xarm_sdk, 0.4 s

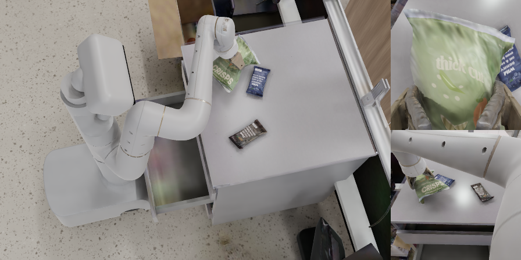R 558 150 68, 29 -2 -96, 49 -86 16, 94. Camera 216 -677 1769, 8 32 -94, 97 -23 0
arm.set_servo_cartesian([558.4, 149.8, 67.8, 170.5, -13.7, 32.0])
arm.set_gripper_position(472)

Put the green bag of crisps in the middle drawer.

arm.set_servo_cartesian([556.2, 142.0, 90.3, 174.2, -14.0, 31.5])
arm.set_gripper_position(458)
